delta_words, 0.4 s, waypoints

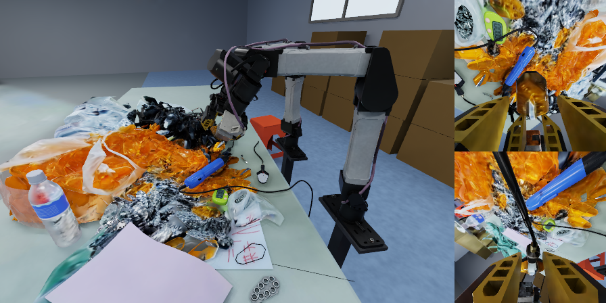R -37 264 655, -37 81 -45, 85 49 18, 30. L -30 264 602, -50 84 20, -87 -49 -11, 72. Camera 503, 0 49 87, 100 1 0

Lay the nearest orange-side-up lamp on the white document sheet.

R away 1 tipaway 0 close 11 L tipaway 0 close 24
